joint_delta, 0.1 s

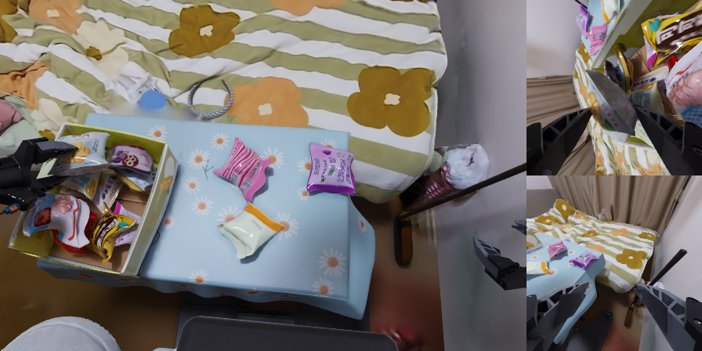R joints -131 -74 149 -122 10 27 71, 259 -399 226, 75 34 -57, 42 -91 0, 79. L joints -22 21 41 -93 36 -49 -10, 344 439 188, 55 -47 -69, -52 45 -72, 65. Camera 91 15 881, 35 3 -94, 9 -100 0

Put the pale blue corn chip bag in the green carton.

L500502501499502502499498
